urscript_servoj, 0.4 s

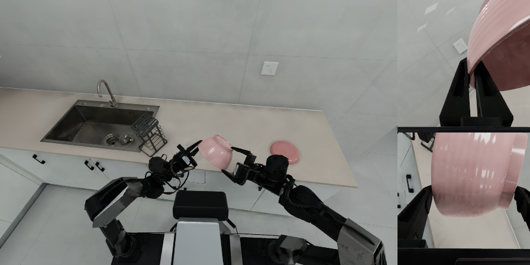R joints 43 74 -63 4 9 -44, 238 -97 351, 62 74 -25, 68 -36 64, 82. L joints -47 102 -46 -76 -7 34, 309 7 358, 58 -74 33, -53 -65 -54, 5. Camera -97 -12 903, 64 4 -76, 4 -100 -2
servoj([0.7531, 1.2985, -1.1011, 0.0750, 0.1547, -0.7703]) # right
rq_move(29) # right
servoj([-0.8290, 1.7729, -0.8111, -1.3199, -0.1164, 0.5903]) # left
rq_move(241) # left

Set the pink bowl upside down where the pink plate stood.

servoj([0.7531, 1.2987, -1.1014, 0.0875, 0.1546, -0.7741]) # right
rq_move(140) # right
servoj([-0.8210, 1.7141, -0.7759, -1.2580, -0.1291, 0.5941]) # left
rq_move(160) # left
